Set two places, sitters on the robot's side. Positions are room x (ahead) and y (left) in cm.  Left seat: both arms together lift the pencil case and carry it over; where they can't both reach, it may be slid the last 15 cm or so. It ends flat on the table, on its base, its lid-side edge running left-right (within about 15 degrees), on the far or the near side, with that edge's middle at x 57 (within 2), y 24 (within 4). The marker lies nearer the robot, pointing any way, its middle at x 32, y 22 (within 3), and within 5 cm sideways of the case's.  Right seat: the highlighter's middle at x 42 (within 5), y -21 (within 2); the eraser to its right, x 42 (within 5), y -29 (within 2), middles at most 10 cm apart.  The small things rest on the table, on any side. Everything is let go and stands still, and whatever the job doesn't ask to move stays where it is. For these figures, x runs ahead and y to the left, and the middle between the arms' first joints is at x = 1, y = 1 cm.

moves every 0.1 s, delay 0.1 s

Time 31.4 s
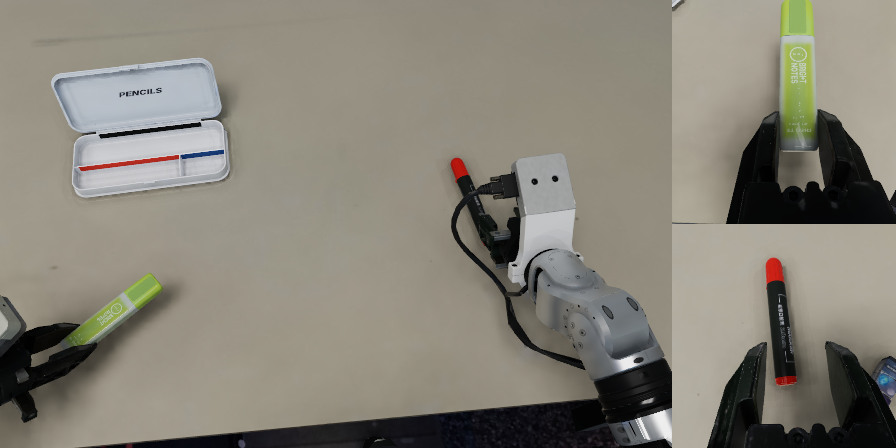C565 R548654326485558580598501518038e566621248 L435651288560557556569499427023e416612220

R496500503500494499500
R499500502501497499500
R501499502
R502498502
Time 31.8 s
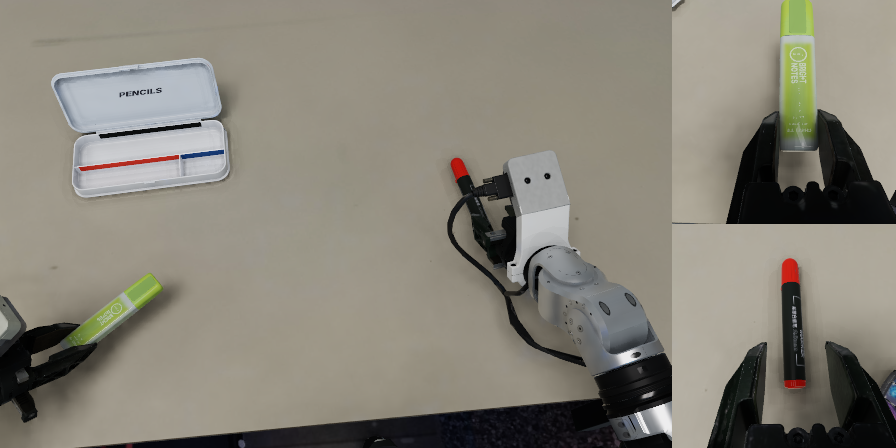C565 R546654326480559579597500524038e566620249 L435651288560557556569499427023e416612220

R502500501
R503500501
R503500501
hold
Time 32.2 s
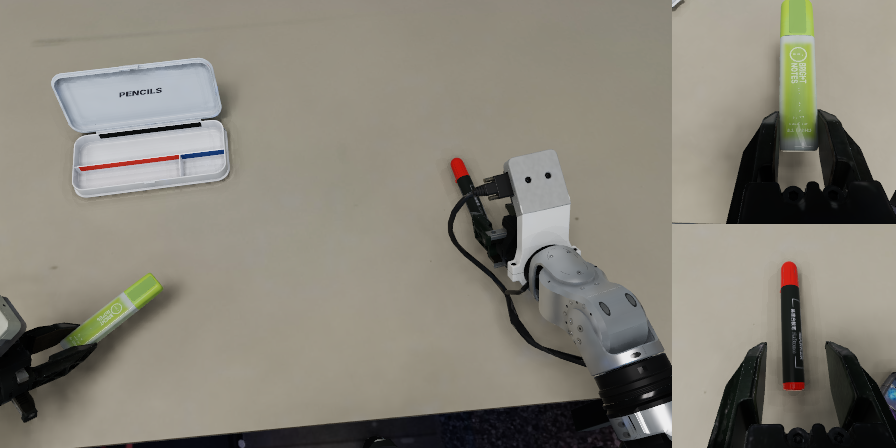C565 R546654327480558579597500525038e566621249 L435651288560557556569499427023e416612220

hold
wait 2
R499513503
R497526507500499500500
R497528507
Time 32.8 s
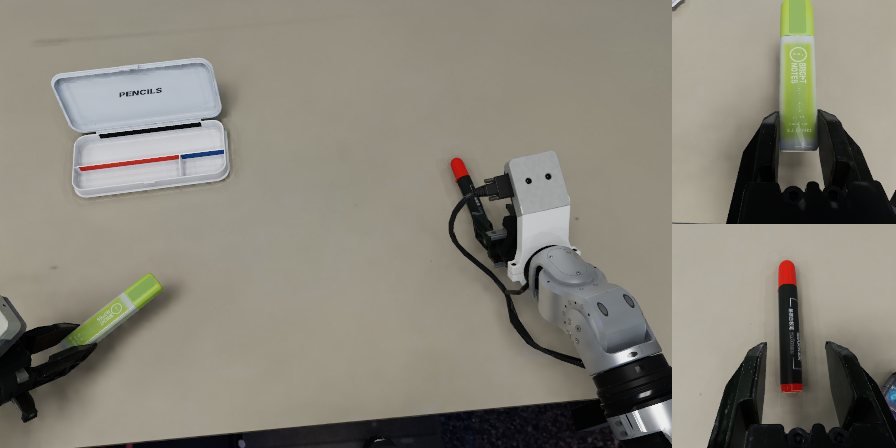C565 R547656327480558579597500524038e566621249 L435651288560557556569499427023e416612220

R498521506
R498514504
R496511503
R496506502500499500461
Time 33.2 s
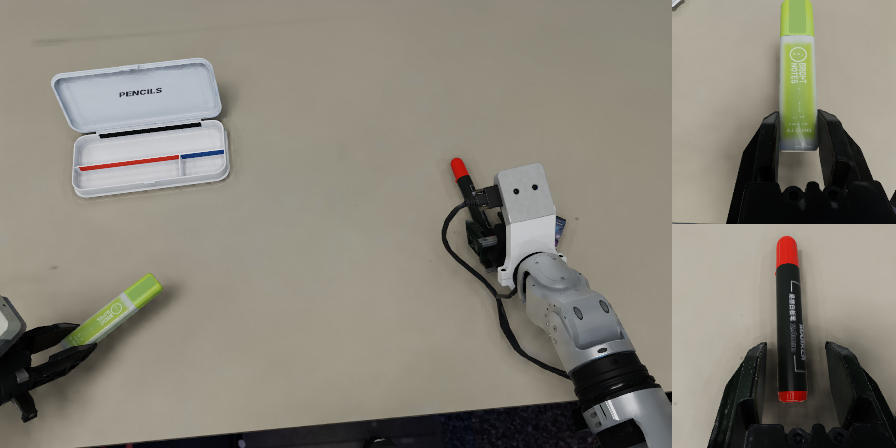C565 R547664329480558579597500524038e562624250 L435651288560557556569499427023e416612220

R496502502500499500461
R496500501500499500476
R496501501500499501482
R496500501500499501483
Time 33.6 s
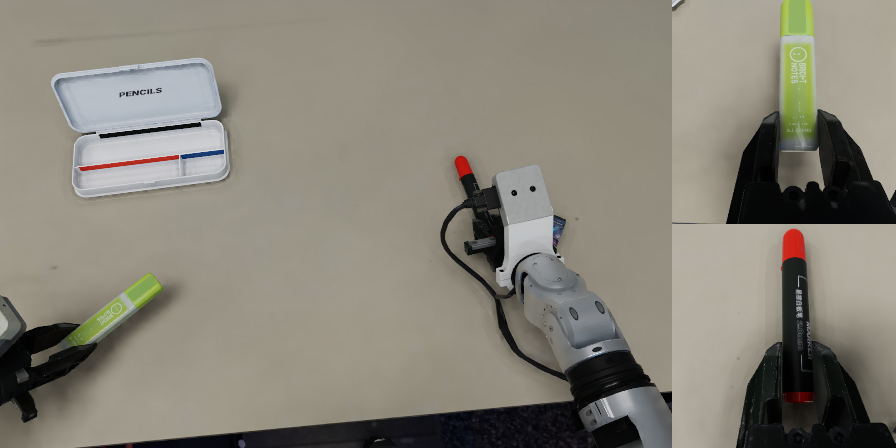C565 R547665329481558579597499524018e562625251 L435651288560557556569499427023e416612220

R496500501500499501483
R496489500
R497478500
R497464500
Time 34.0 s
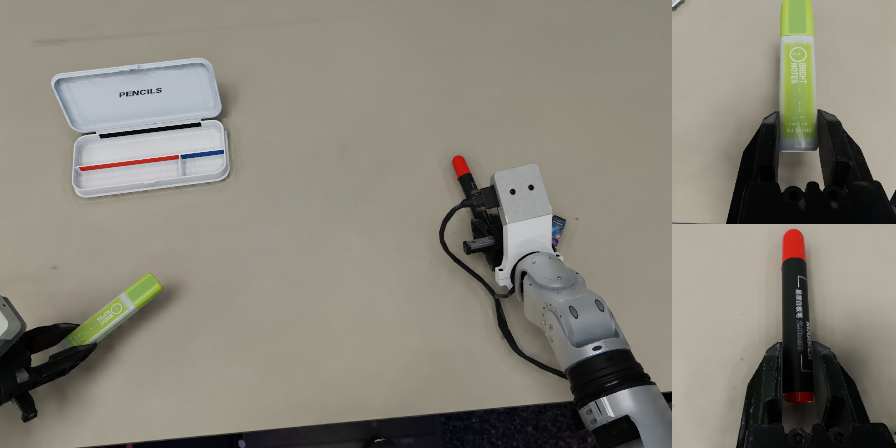C565 R546664329480559578597500526018e562624251 L435651288560557556569499427023e416612220

R498455501
R498468500
R498485500
R499496500
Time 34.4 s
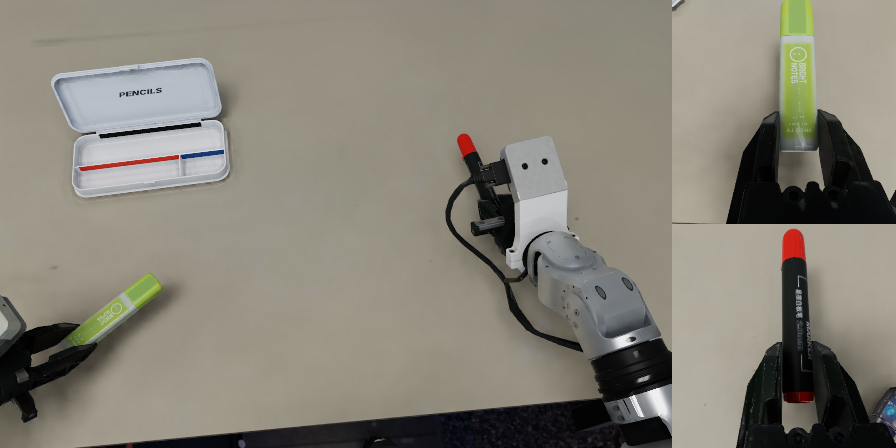C565 R545652329479559578597500526018e565619251 L435651288560557556569499427023e416612220

R501496501
R500496501
R500496501
R500497501
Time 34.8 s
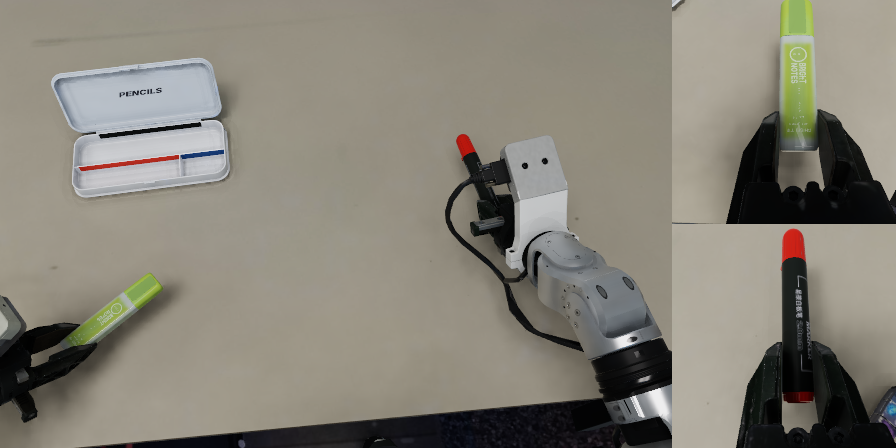C565 R545652329479559578597500526018e565619251 L435651288560557556569499427023e416612220

R501498501
hold
hold
hold
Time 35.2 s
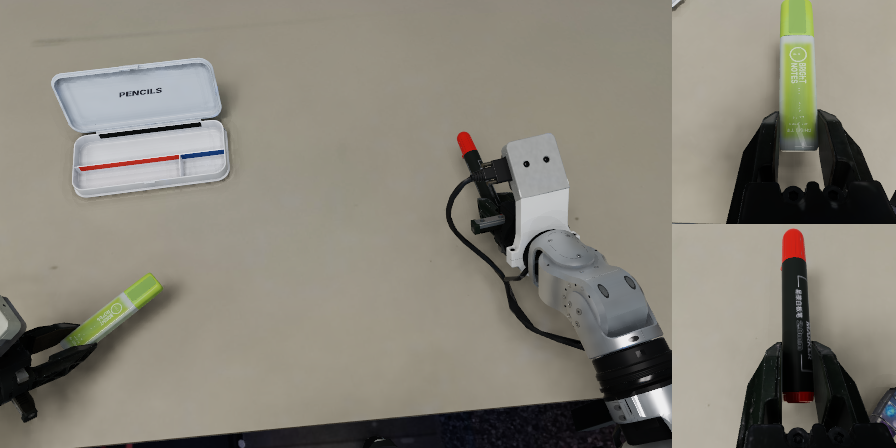C565 R545651329479558579597500526018e565619252 L435651288560557556569499427023e416612220

hold
R486500496500497500490 L494491506500497500490
R471501491500494500490 L488483512500494500490
R459502488500492500490 L484477516500492499490
R457505485498491500490 L482475517500491499490
R457506484498491499490 L482476516500490499490
